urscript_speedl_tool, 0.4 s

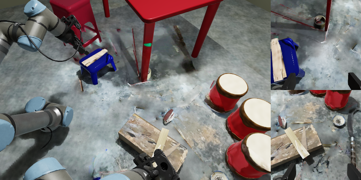R 82 601 94, 43 86 26, 50 1 -86, 88. L -277 608 724, 43 87 25, 50 0 -86, 88. Camera 1034, 0 81 59, 100 0 0

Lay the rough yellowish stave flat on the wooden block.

speedl(in_tool([0.000, 0.000, 0.000, 0.00, 0.00, 0.00]), a=5) # right
rq_move(0) # right
speedl(in_tool([0.043, 0.019, 0.022, -0.07, -0.07, -0.12]), a=5) # left
rq_move(0) # left
